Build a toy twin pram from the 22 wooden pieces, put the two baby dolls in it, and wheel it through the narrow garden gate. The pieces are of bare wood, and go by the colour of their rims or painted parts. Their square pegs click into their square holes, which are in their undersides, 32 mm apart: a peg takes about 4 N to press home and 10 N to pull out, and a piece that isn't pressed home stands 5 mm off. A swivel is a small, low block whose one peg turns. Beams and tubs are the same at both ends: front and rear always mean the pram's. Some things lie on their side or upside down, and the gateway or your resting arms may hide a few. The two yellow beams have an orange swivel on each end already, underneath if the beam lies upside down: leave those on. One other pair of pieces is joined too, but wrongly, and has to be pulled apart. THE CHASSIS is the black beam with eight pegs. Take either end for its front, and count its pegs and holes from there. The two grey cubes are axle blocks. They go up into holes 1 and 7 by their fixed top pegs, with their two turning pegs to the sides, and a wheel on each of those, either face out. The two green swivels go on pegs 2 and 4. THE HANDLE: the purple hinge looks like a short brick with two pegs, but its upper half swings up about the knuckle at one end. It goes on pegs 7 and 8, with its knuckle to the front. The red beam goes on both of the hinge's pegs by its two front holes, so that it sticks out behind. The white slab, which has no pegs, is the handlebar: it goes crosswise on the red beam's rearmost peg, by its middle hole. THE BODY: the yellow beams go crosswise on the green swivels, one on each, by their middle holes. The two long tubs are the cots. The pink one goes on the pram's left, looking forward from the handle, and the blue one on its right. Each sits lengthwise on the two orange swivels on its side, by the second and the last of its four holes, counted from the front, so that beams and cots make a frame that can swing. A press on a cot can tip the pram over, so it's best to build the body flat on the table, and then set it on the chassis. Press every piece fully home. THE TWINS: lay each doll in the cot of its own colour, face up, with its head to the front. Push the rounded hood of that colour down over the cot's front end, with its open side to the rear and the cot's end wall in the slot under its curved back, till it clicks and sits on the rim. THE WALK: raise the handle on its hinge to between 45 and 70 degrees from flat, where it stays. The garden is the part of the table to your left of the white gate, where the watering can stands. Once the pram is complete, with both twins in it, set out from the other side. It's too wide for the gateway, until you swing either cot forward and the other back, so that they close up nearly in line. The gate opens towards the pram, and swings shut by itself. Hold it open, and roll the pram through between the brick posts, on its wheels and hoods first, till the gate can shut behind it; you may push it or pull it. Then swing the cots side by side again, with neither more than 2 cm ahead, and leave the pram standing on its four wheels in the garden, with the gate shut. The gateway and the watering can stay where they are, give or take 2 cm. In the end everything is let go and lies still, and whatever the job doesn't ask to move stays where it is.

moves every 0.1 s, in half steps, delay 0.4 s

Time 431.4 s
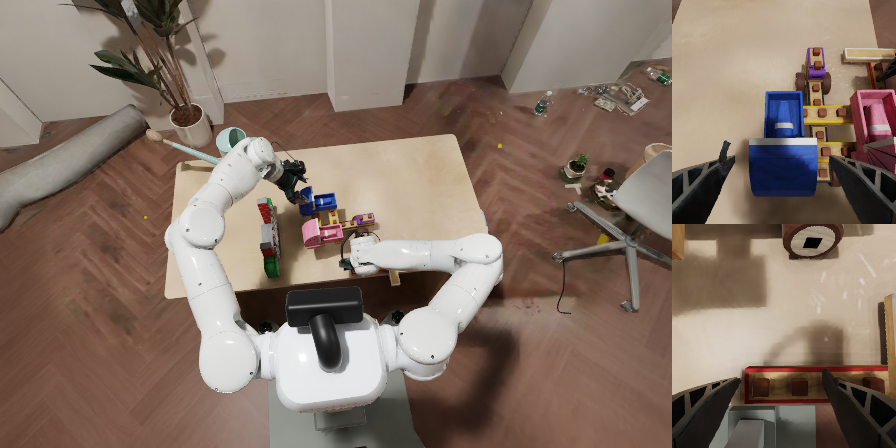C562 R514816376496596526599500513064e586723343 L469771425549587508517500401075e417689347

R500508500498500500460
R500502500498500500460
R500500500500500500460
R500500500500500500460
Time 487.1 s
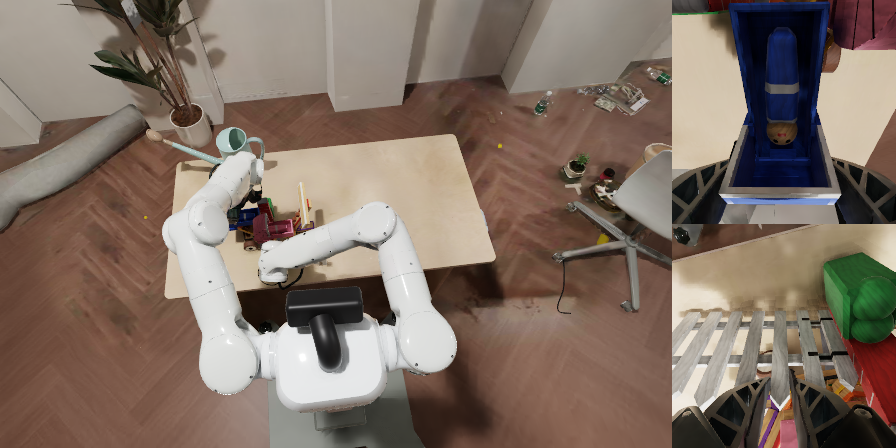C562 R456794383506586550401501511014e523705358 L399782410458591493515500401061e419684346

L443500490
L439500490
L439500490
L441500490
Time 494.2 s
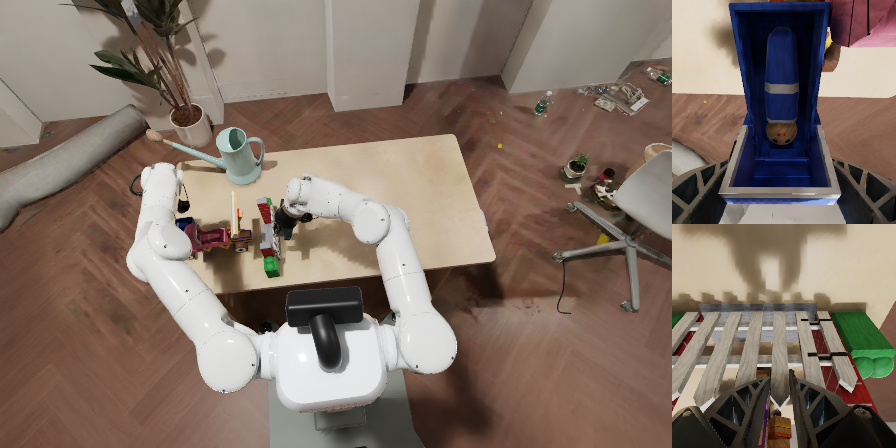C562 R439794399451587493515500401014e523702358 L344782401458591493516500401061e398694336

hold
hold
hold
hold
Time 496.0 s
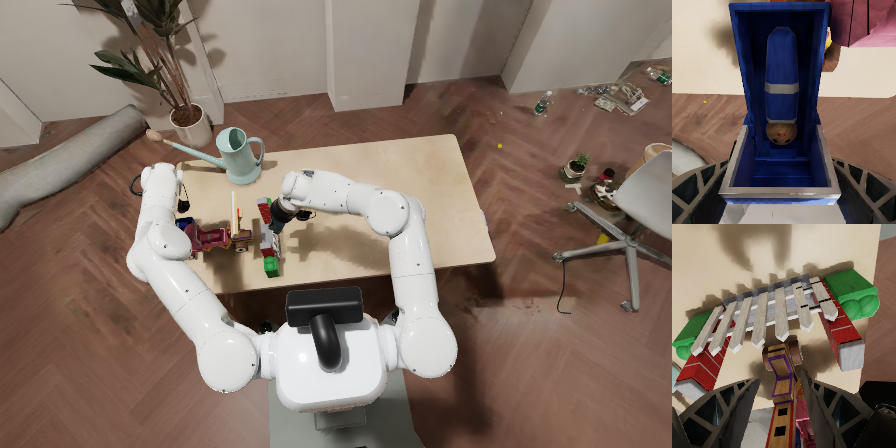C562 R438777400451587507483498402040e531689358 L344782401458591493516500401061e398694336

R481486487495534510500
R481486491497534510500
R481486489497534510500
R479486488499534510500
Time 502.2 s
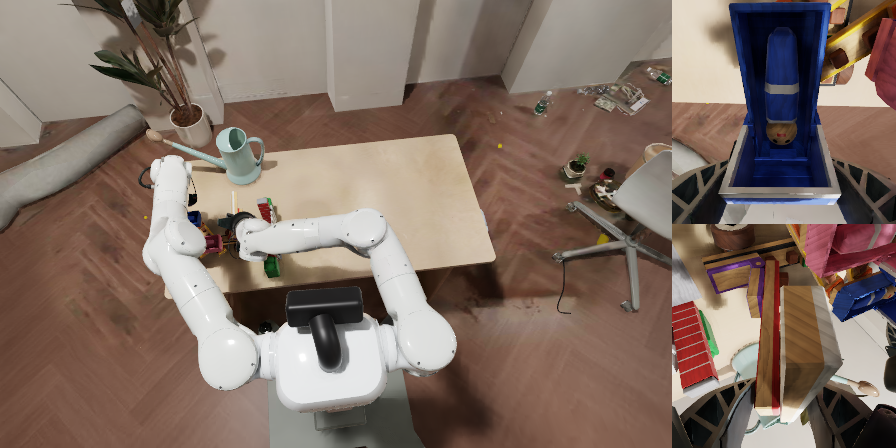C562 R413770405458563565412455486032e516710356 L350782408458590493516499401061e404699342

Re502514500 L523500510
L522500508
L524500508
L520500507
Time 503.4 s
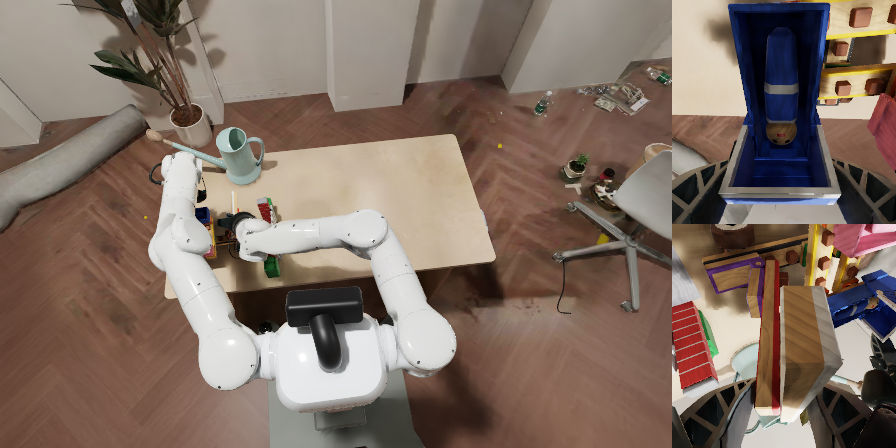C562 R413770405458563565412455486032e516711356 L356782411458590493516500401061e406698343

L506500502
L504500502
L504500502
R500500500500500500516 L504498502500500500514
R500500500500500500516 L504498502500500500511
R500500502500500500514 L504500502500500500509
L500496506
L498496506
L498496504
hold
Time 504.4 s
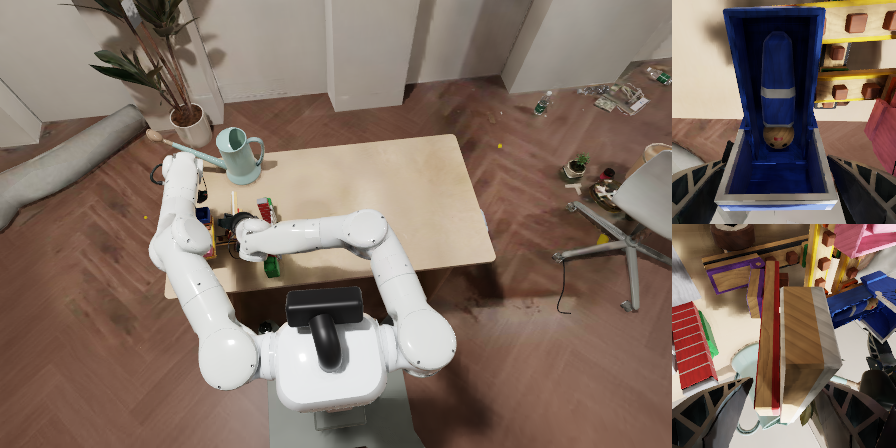C562 R412770405458563565412455486046e516712356 L357783411458591492516499401070e406699343

hold
hold
hold
hold
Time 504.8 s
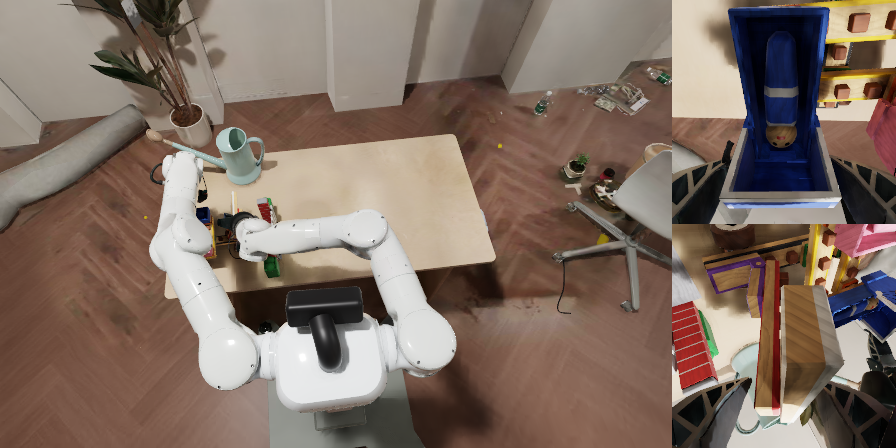C562 R413770405458563565412455486046e518711357 L357782411458591493516499401070e406697343

R514478475 L500464500
R530456452498502500500 L500428500
R549460457494502502500 L498432500508494499500
R566478477494504502500 L496460498514488497500
R575492489494508502500 L498476496514486495500
R573500491492506501500 L502478496516486495500
R574506497492506501500 L506482496519484493500
R580508504492508501500 L508484495517484493500
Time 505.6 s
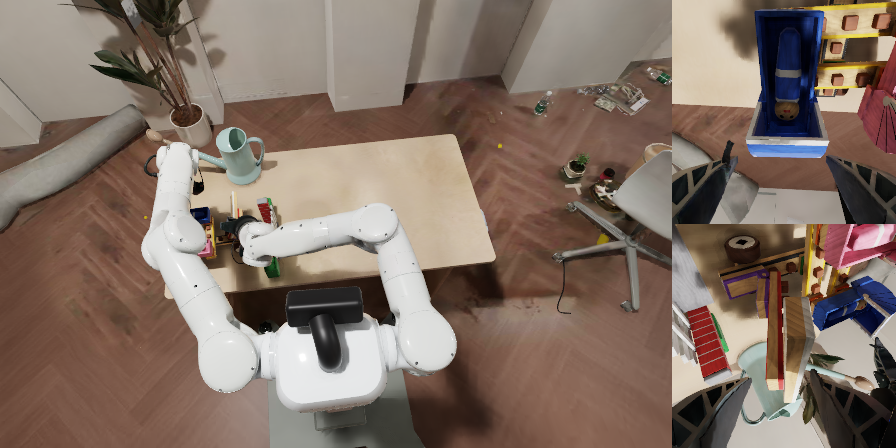C562 R421764398459565564412454490046e525707359 L357771412459591496520505402070e405690340

R552506502496504500500 L506490496510490495500
R552508502496504500500e548512501 L510494495510490495500
R562510501494506500500e558514498 L515494493514486495500
R578516502490508501500 L519492493517484493500
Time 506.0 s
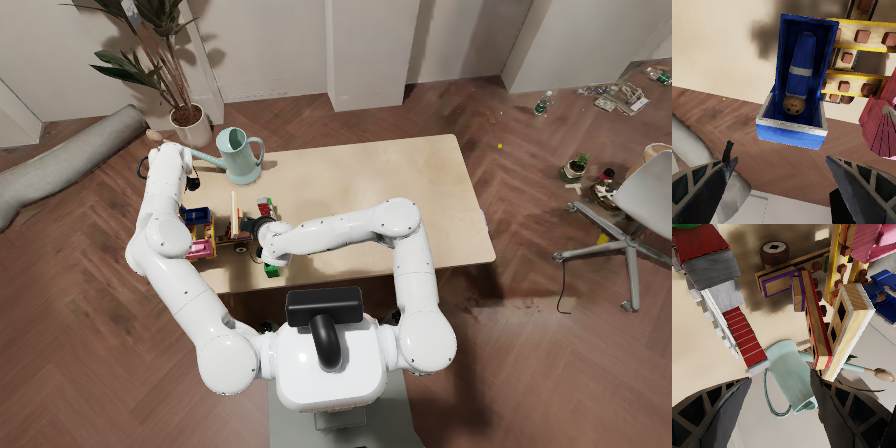C562 R436765397461568562412453496046e537706361 L358766411462592503531516406070e400685335

R550508500494504502500 L514496495510490495500
R552510500494504500500 L515498493510490495482
R562510499494504500500 L519498493515486493482
R576512504494508502500 L521496491517484491489
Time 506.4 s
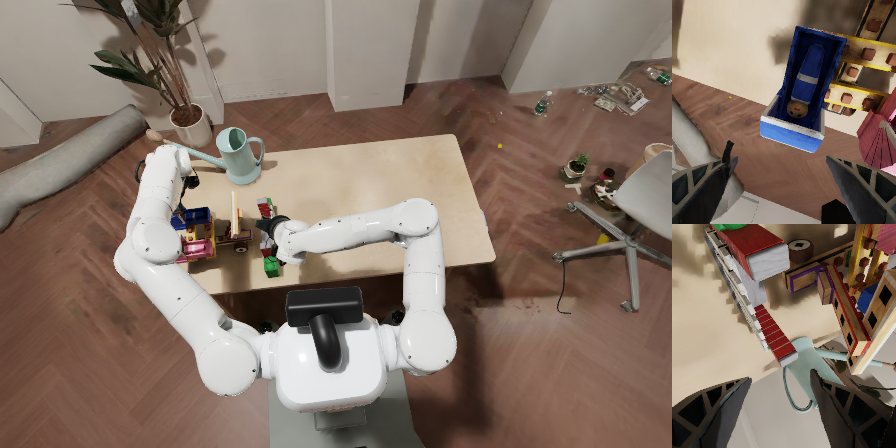C562 R445766398463570562412452501046e546707361 L360765411464593508539523411070e397682331

R550510502494506502500 L515498493509492493500
R552512500494504500500 L517498493509492493500
R562512499494504500500 L519498493515486491500
R578514502492508499500 L521498493517484491500e469512464
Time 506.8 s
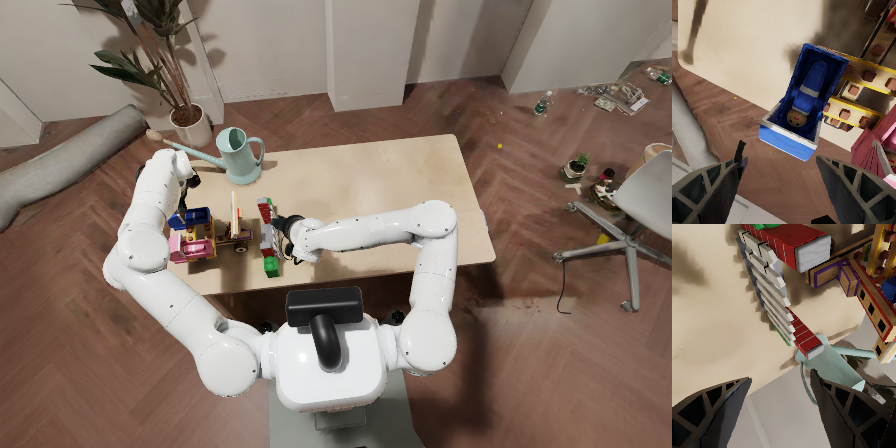C562 R459768398465572560413452506046e558708359 L363764410466593515549531418054e393680326

R552510500494506500500 L514500495509490493500
R552510500496506502500e546514477 L518498497511490493500
R562512497494504502500e556516470 L519498493513486491500
R576516500492508501500 L523498492515486489500
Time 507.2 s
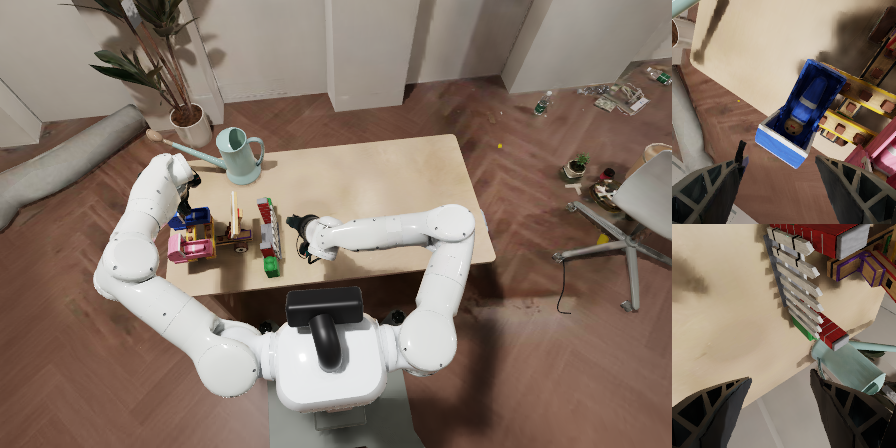C562 R468770399466574558413452511046e567709356 L366763409469593519556535425053e390680321

R550508502494506500500 L514498495511492493500
R550508500496504500500 L516498495511490491500
R562510499494506500500 L519496493513486489500e488502477
R578514502492510499500 L523496494515484489500e486504473
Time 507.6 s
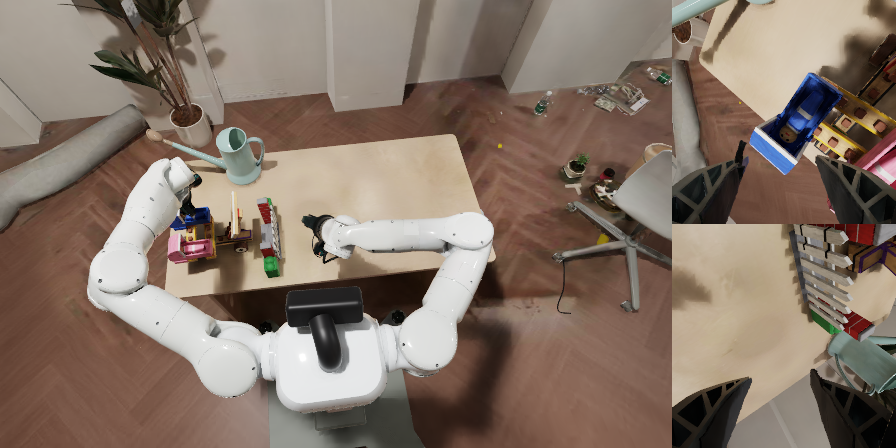C562 R480772399468576557414452516046e577710351 L369762408471593525564538433053e385682316

R550510500496506500500 L511498493508490495500
R550510500496504502500 L513500493509492493500
R562512497494504502500 L516496495513486489500
R580514502492510499500 L523496492515484487500
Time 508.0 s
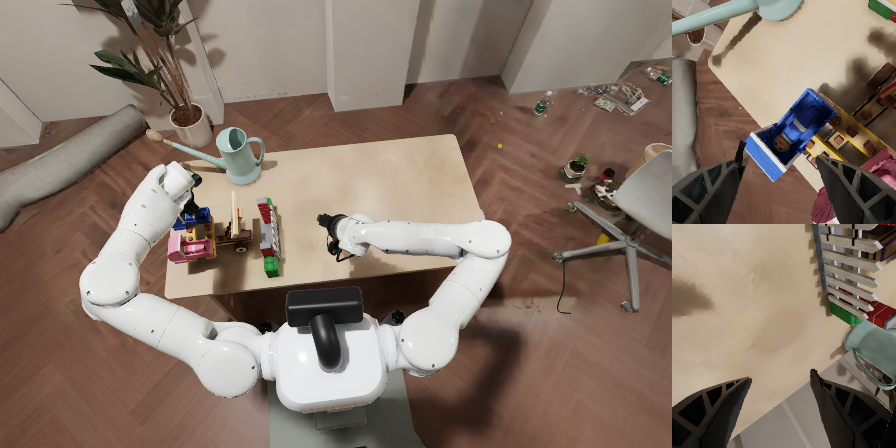C562 R493774399471579555415453522046e587710344 L373761408475591532573540445053e382684311

R552510500496506500500e529512466 L517500493509492491500e495498484
R550508500496506500500e529512464 L516500495509492491500e497492486
R560512496494506500500 L513496493511486491500
R576514500492510499500 L521498489513484487500
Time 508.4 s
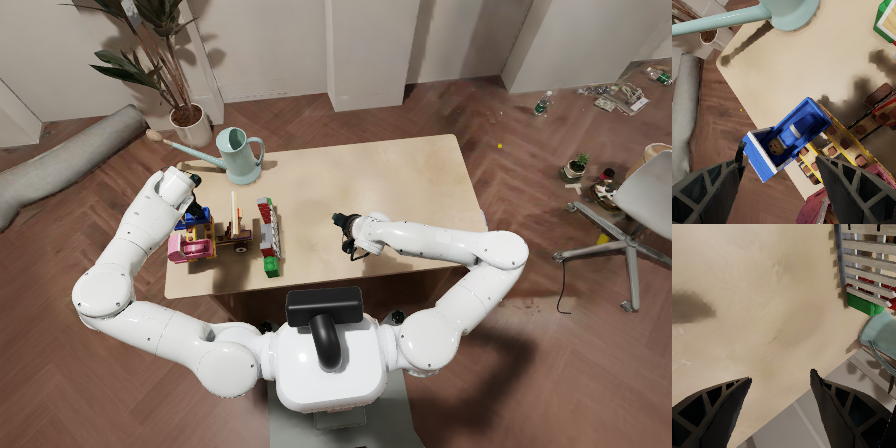C562 R505776400473580553416453527046e594711337 L375760407477590537580539455053e379686306

R550508500496506502500 L514498495509492491500
R552508500496506500500 L514500495509492491500e497496486
R564512501494506500500 L517498493511488487500e495496482
R578514502492510499500 L519498489511486487500
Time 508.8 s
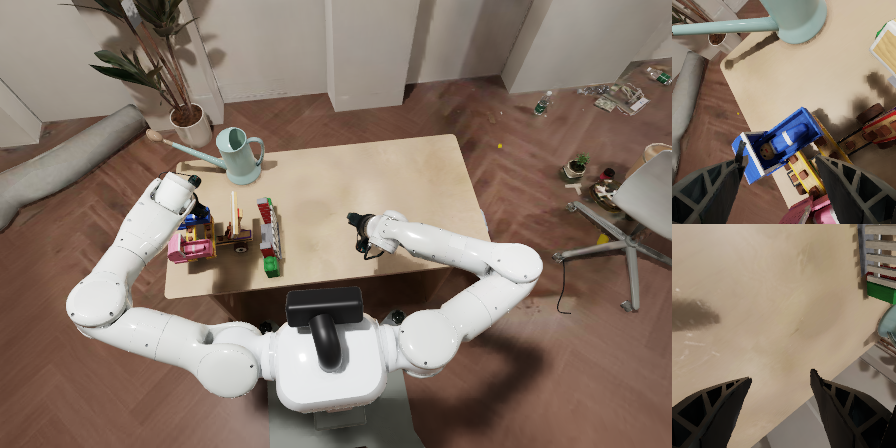C562 R515777400475582552417454531046e600712330 L378759406480588542586537464053e377688303

R554510502496508500500 L513500493507490490500
R552510502496506500500 L514498497509490491500
R564512501494506500500 L518498495513488487500
R582514504494512500500 L523500492513486485500e494508475
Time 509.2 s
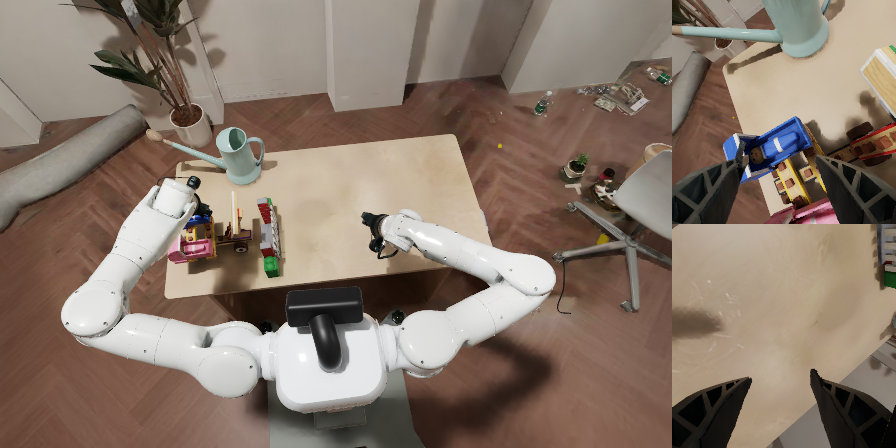C562 R528780400477584549418456537046e605711322 L382759405483586548592532475053e376690299

R552508502496508500500 L514498495507492490500e499494486
R552508500496506500500 L512498495507492490500
R562512499494506500500 L517498493511488487500
R580514502494510500500 L521498491513486483500
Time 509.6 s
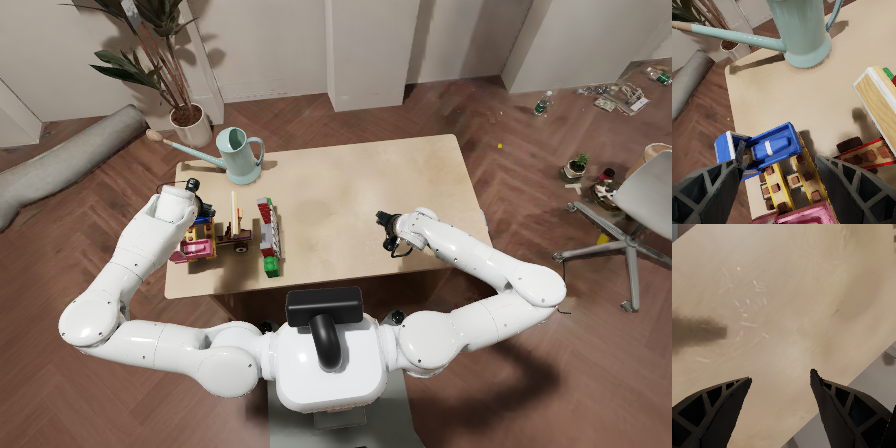C562 R539781401479585548420457542046e608710316 L385758404486583553596525486053e374693295

R552508502496508500500 L516498495509492489500
R552510502496508500500 L514498495509492489500
R562512501494508500500 L518498495511488485500e495516482
R580514502494510500500 L523500494511488483500e495520480
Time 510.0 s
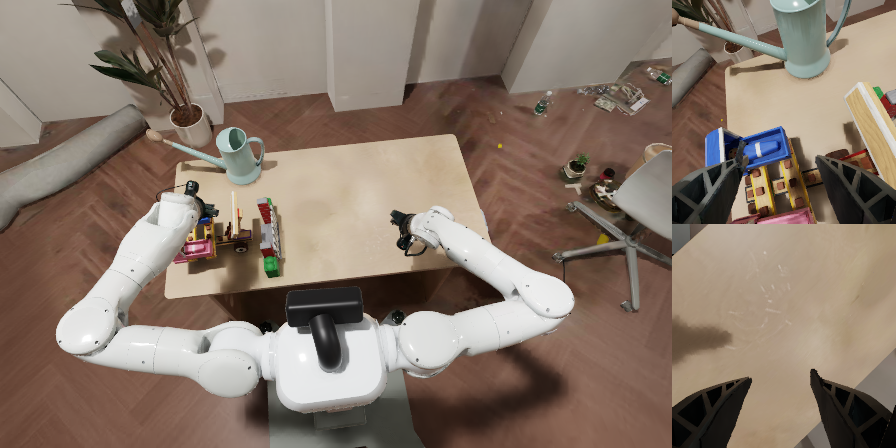C562 R551783401481587546422458546046e610710310 L388757403488581558598518495053e373695291

R552508500496506500500 L515504493507492490500
R550510500496506500500 L508512495507492488500
R552510500496506500500 L508514499509490485500
R560510500496508498500 L506518496507490484500
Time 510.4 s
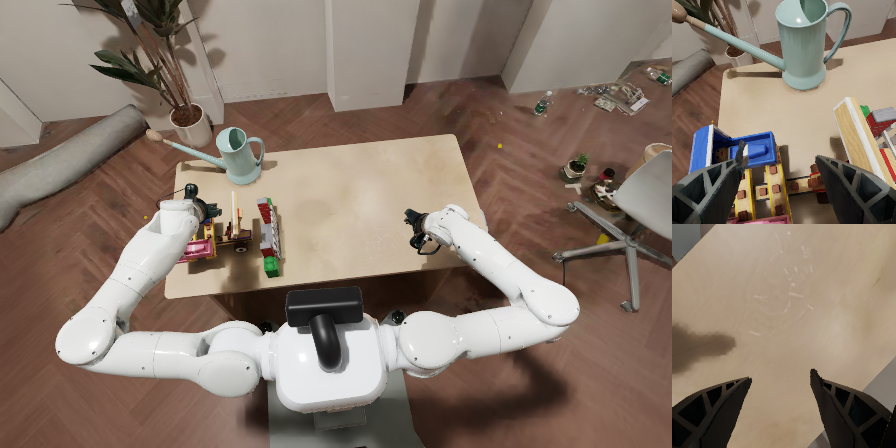C562 R561785402483588544424460551046e611710307 L391756403491578562599511502053e373698288

R546508499496506500500 L506516494505492488500
R530508498 L504514496503494492500
R526506498498504500500 L502516496503496492500
R524506498 L500516498505496492500
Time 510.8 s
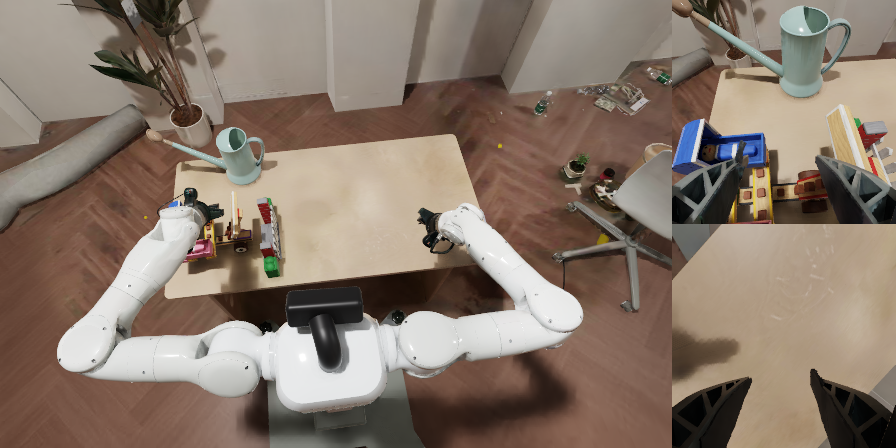C562 R571787402485589543426461555046e612709304 L393757402493574567600502509053e372702285

R522504500498504500500 L500518496503496492500
R518504499 L502516496502496494500
R516504497 L502514498502496494500
R518504497498502500500 L502514498502498494500
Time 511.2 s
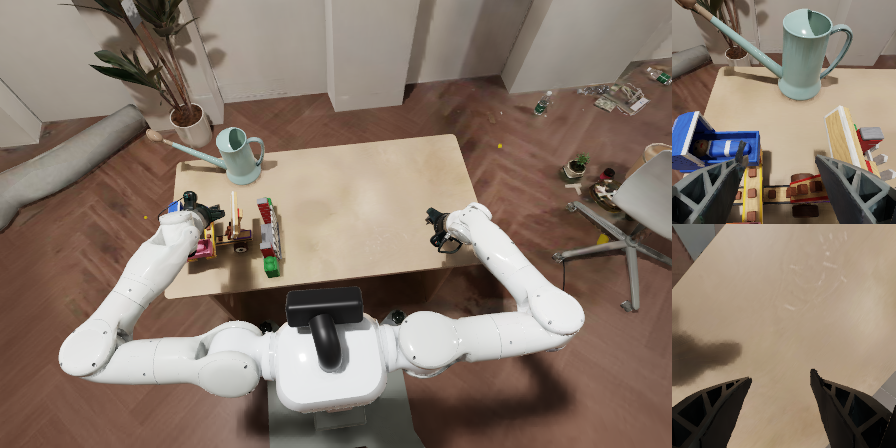C562 R578788402486590542428462557046e612709302 L393760402495572569599495513053e372705284

R518506497 L500514498502498494500
R514504499 L500512498
R506504498 L500508498
L502506498
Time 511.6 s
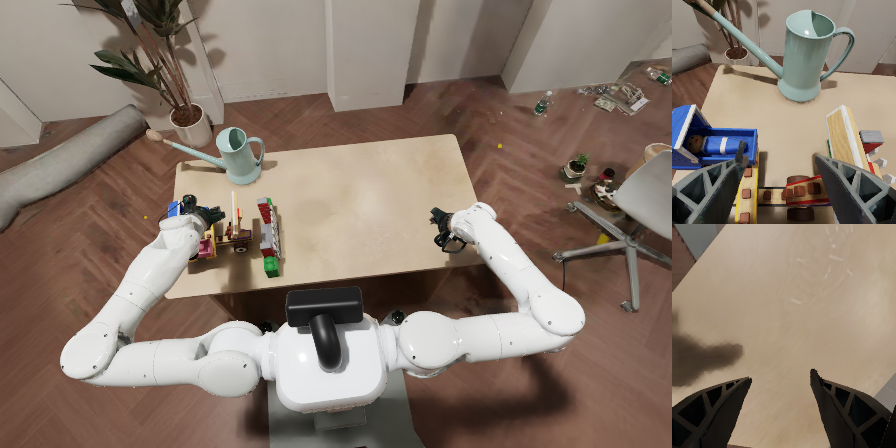C562 R581788402486590541428462559046e612709302 L393761402496571571599491515053e372707282

L500504498
L500504498
L500504498
hold
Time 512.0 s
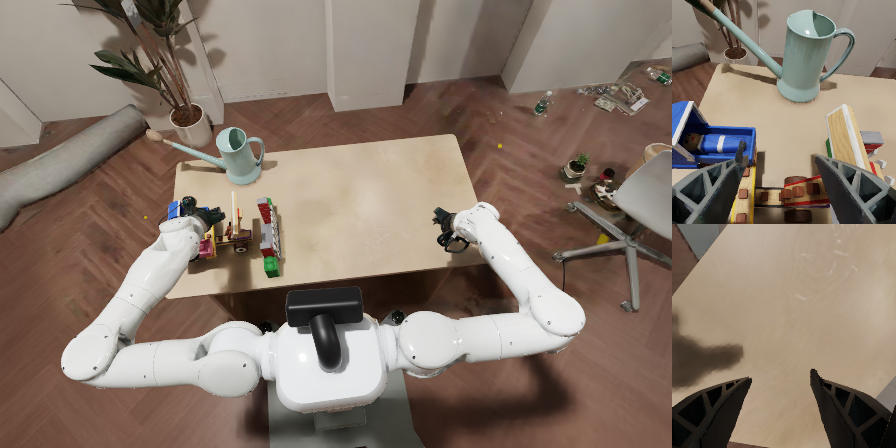C562 R583789402487590541429463559046e612709302 L393763402496570571598490515053e372710280

L507504486499500484500
L514504473500504470500
L512498469501504462500
L508496471501502462500
L508496473501502464500
L510498471501504464500e512524467
L508500471499504462500e508512469
L504502468497504464500
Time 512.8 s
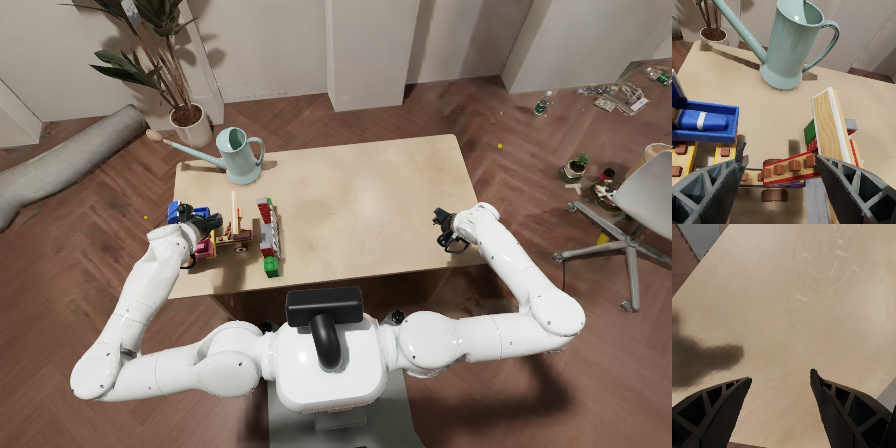C562 R583789402487590541429463559046e612709302 L397764395516570570593467512053e374719273

L506502468499504464500
L508502469499504464500
L508502469497504464500e501486480
L508502471497504464500e495472486
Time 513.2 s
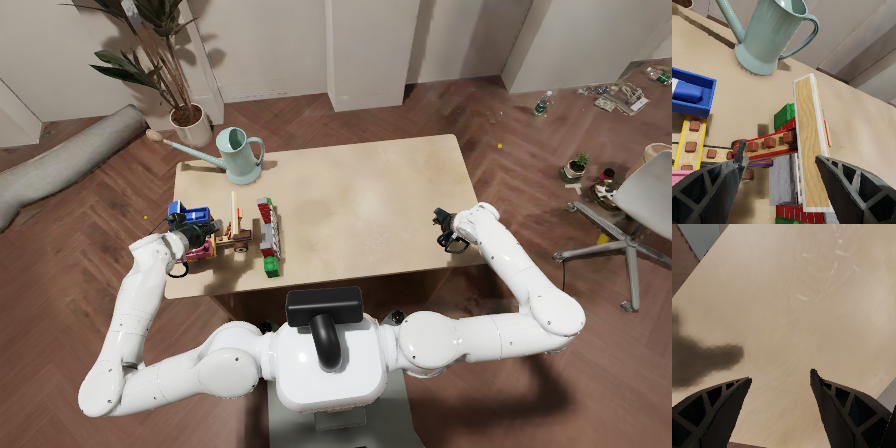C562 R583789402487590541429463559046e612709302 L400764389537563568582443509053e376725267

L499504482497502482500
L506508494497502482500
L518506501498506476500
L512512501495504480500e486466521
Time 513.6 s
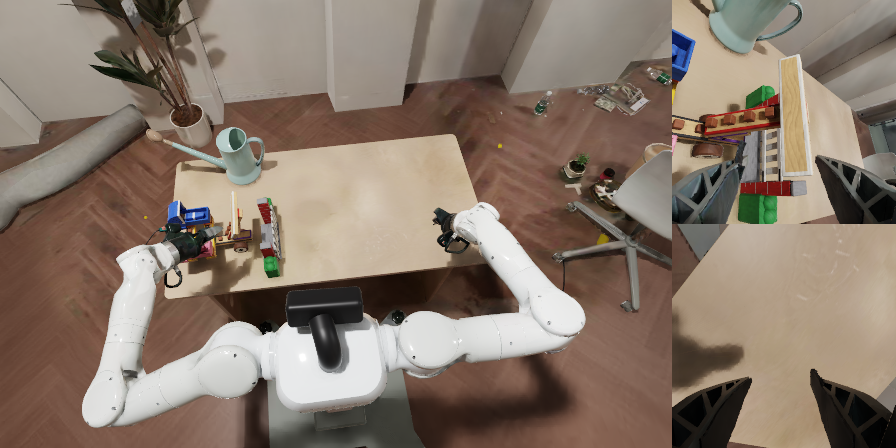C562 R583789402487590541429463559046e612709302 L403764383555552565564423507053e377726263

L508508505497502488500e486462521
L508508507499502492500
L507506509499502490500
L509508509497502490500
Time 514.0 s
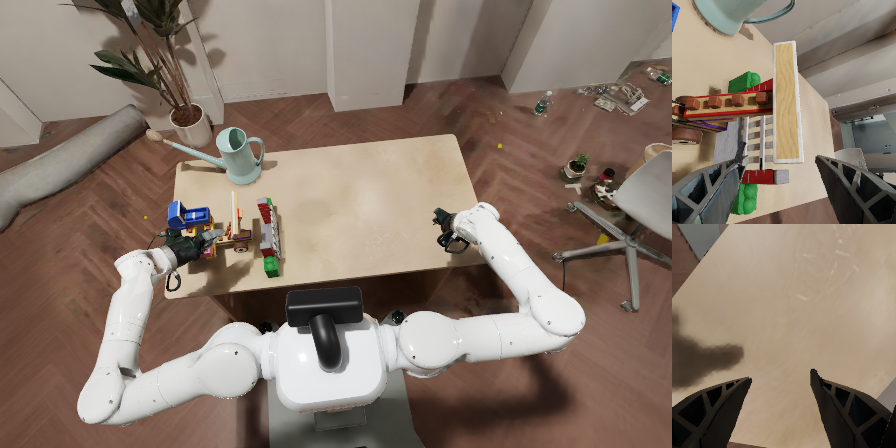C562 R583789402487590541429463559046e612709302 L406765382564544563552415506053e376723265

L509508511499502492500
L505504508
L500504502
Le498490504
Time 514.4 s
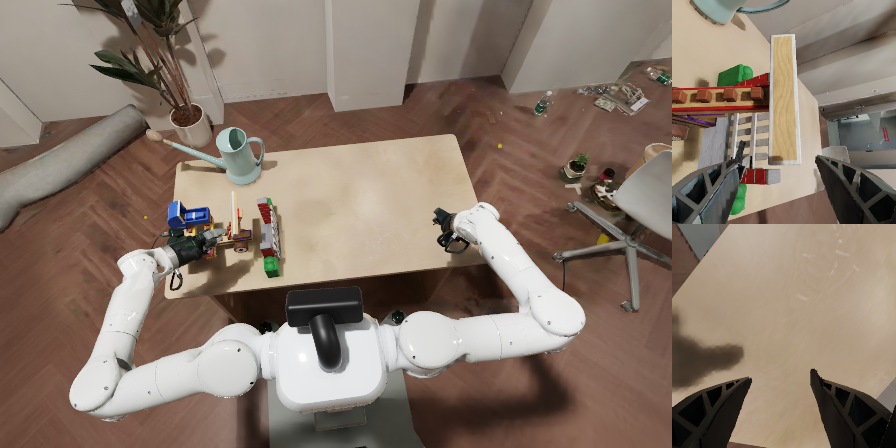C562 R583789402487590541429463559046e612709302 L408767383568540562546411507053e374718268

Le498490504
hold
L500496502
hold
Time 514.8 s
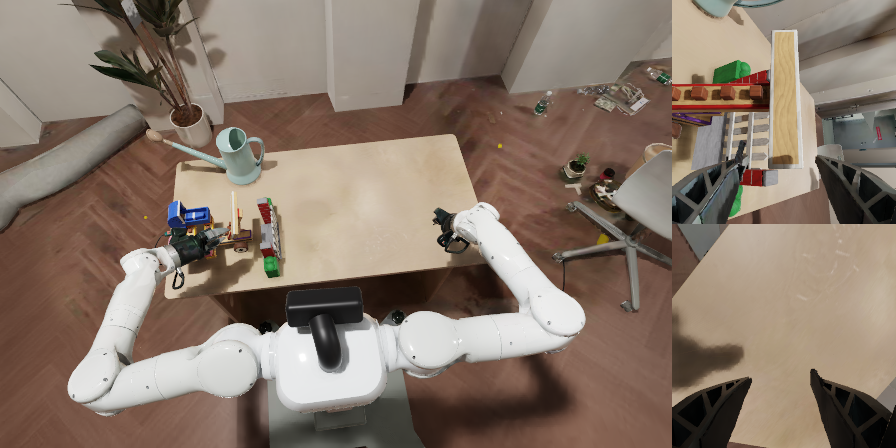C562 R583789402487590541429463559046e612709302 L409767384569539561544411507053e373716271

hold
hold
hold
hold
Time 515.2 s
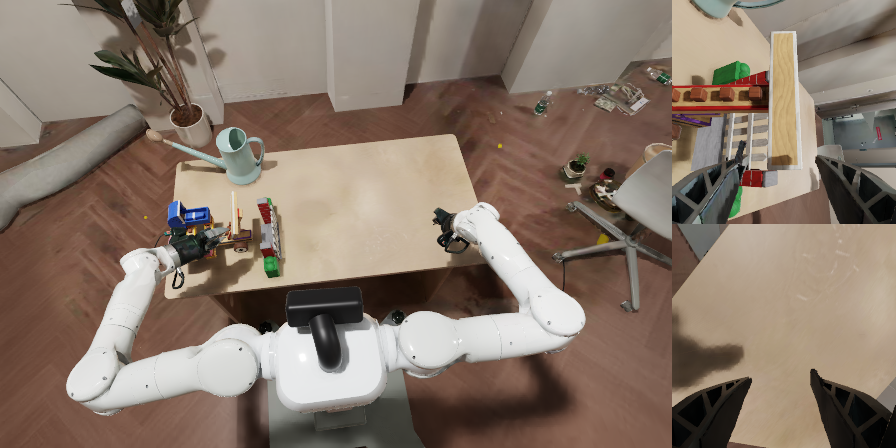C562 R583789402487590541429463559046e612709302 L409767384569539561544411506053e373715271

L509504511
L517508517
L519512513
L515512509
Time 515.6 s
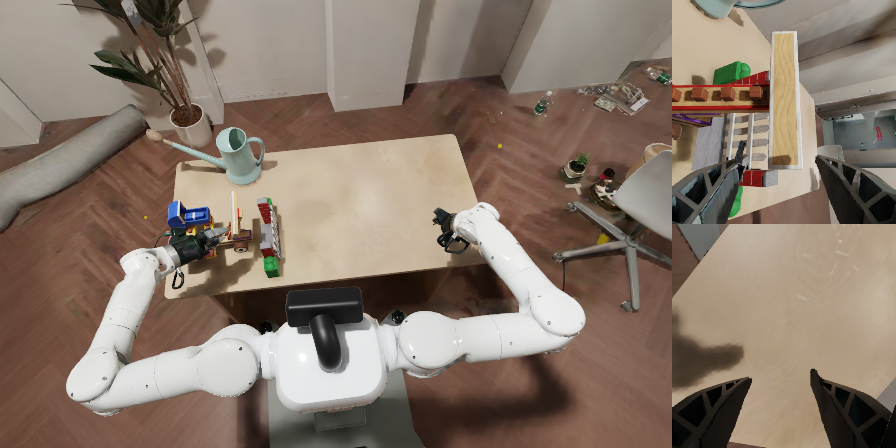C562 R583789402487590541429463559046e612709302 L408767384569539561544411507053e373715272

L513510509
L512508507
L512508507
L512508507
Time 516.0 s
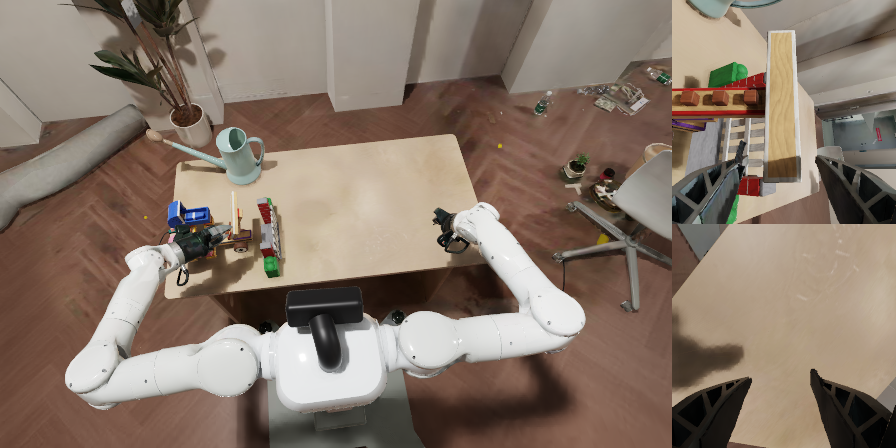C562 R583789402487590541429463559046e612709302 L411768387569538562544411506053e372713274

L510508507
L506506502498500500460
L502504500498500500460
L500504498500500500460
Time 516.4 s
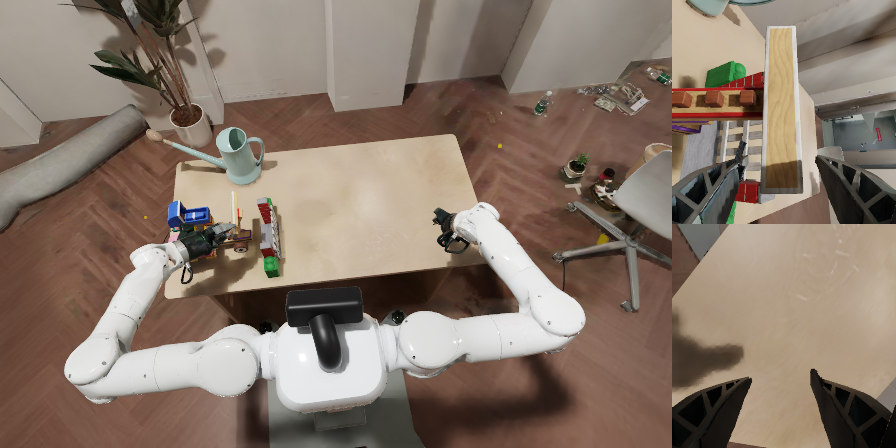C562 R583789402487590541429463559046e612709302 L413769389569538562544411506053e372711277

L500502498500500500470
L500502498498500500470
L500502500498500500470
hold
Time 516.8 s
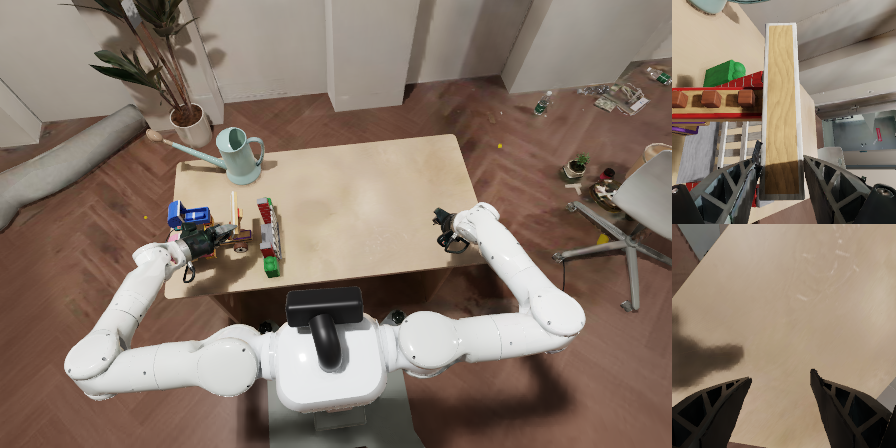C562 R583789402487590541429463559046e612709302 L414770390569538561544410507031e372710279

hold
hold
hold
L504504500500500504490
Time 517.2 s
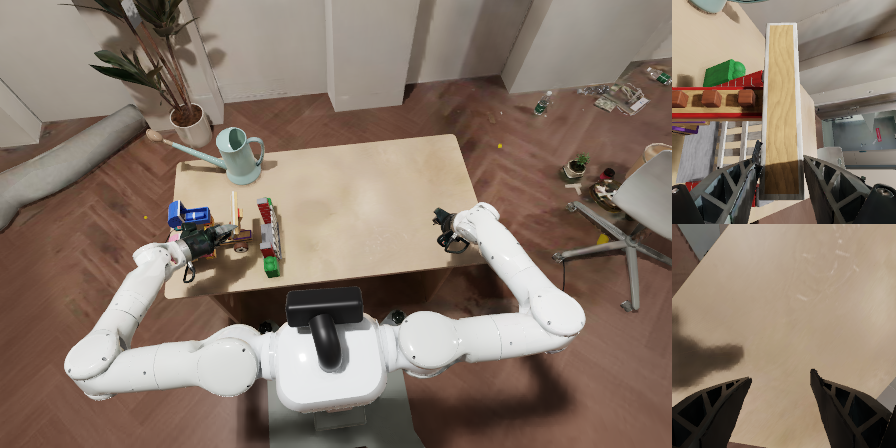C562 R583789402487590541429463559046e612709302 L414770390569538561544410507031e372710279

L510506501499500510490
L510504501499500510490
L508504501499500510490
L510506501497500512490
L508504501497500508490
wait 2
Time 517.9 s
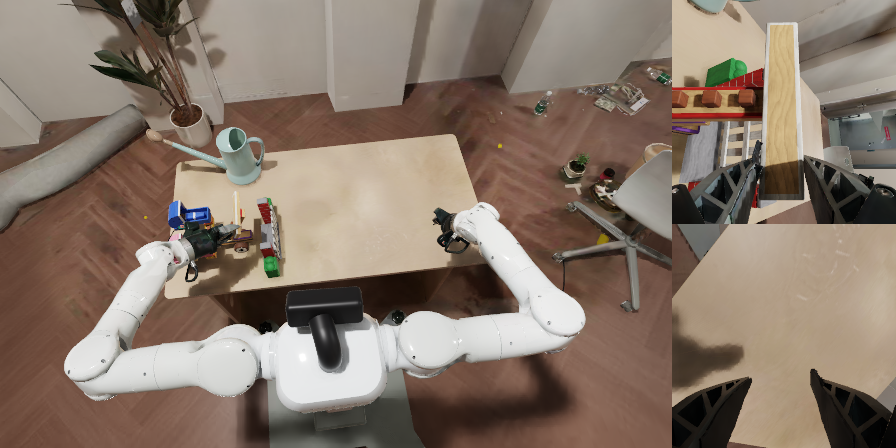C562 R583789402487590541429463559046e612709302 L416770390567542561548413507031e372711278

hold
hold
L500502500500500502516
L500502500500500500516
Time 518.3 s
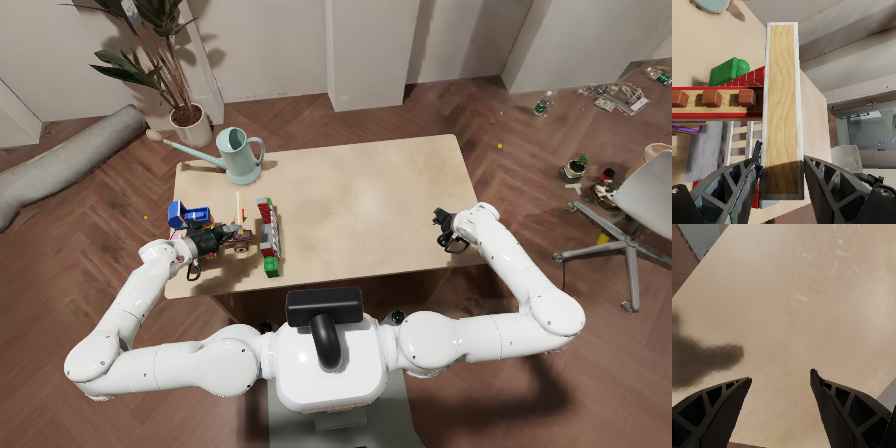C562 R583789402487590541429463559046e612709302 L417771390565546560552415508031e372711278

L500500500500500500514
hold
L500496502
L502496502
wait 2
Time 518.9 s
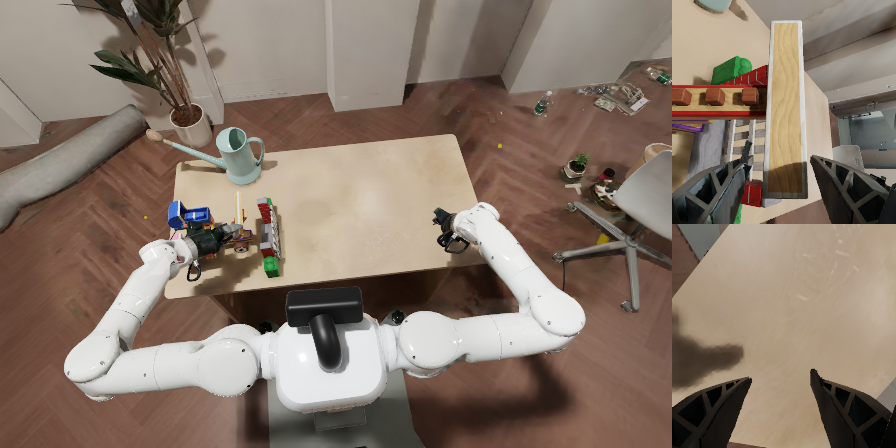C562 R583789402487590541429463559046e612709302 L417772390565546560552415509046e372711278

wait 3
L483488485
L466476467
L471482480
L477480484
L476482478
L470482478
L481490487
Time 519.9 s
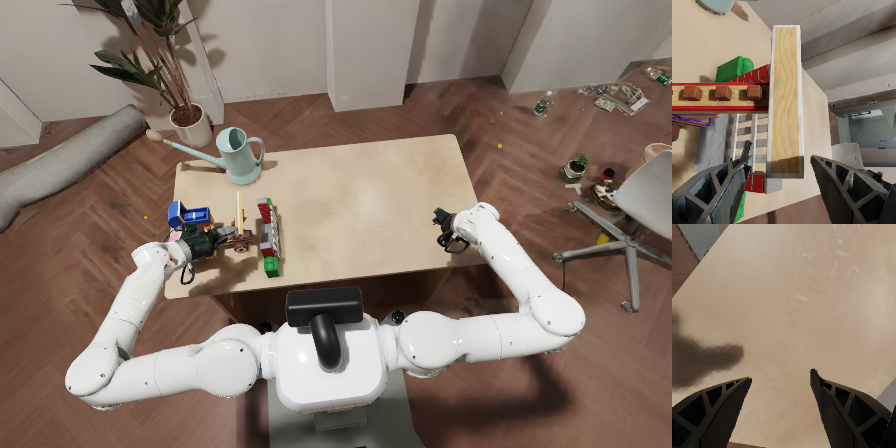C562 R583789402487590541429463559046e612709302 L413768386565546560552415508046e373715272

L485492491e501492488
L485492489e501488490
L485494487
L487494489
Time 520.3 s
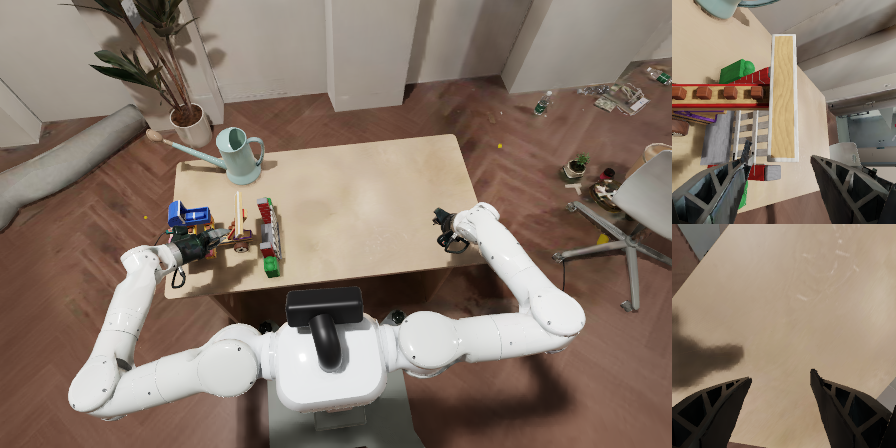C562 R583789402487590541429463559046e612709302 L409765382565546560552415508046e374717267

L487496489
L487496489
L487498489e501488492
L488500493e498484496
